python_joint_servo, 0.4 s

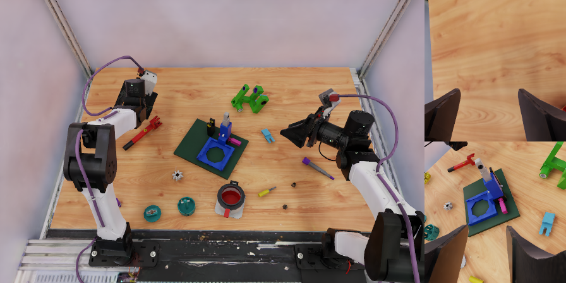R joints -4 68 38 13 -55 9, 322 -185 214, 60 78 -17, 68 -61 -40, 47. L joints -4 110 69 4 -19 24, 504 337 96, 78 26 -57, -7 -86 -50, 68. Camera -172 22 954, 52 2 -86, 1 -100 -2
right.servo_j([-0.070, 1.191, 0.656, 0.230, -0.957, 0.163])
right.gripper.move(0.047)
left.servo_j([-0.070, 1.924, 1.206, 0.078, -0.327, 0.427])
left.gripper.move(0.068)

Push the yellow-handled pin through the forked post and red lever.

right.gripper.move(0.048)
left.servo_j([0.165, 1.831, 1.278, -0.542, 0.333, 0.838])
left.gripper.move(0.069)
